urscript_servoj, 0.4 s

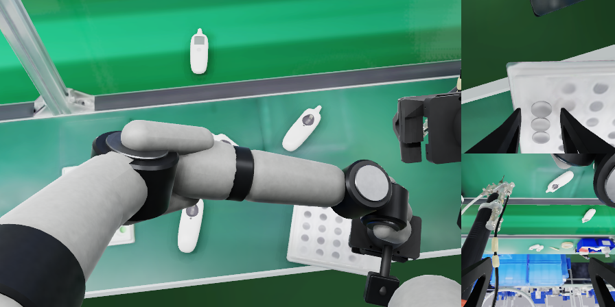R joints 47 76 108 -142 21 -68 -91, 278 -245 362, 56 2 -83, -2 100 0, 89. L joints -49 -17 -96 -77 -45 -10 -72, 224 -235 48, 4 -1 -100, 30 95 1, 36. Camera 11 20 860, 45 -4 -89, -10 -100 0
servoj([0.8173, 1.3352, 1.8920, -2.4746, 0.3666, -1.1919, -1.5825]) # right
rq_move(2) # right
servoj([-0.8498, -0.2885, -1.6825, -1.3417, -0.7888, -0.1812, -1.2525]) # left
rq_move(153) # left

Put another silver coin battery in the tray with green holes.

servoj([-0.8356, -0.2968, -1.6919, -1.3195, -0.7971, -0.1932, -1.2419]) # left
rq_move(150) # left
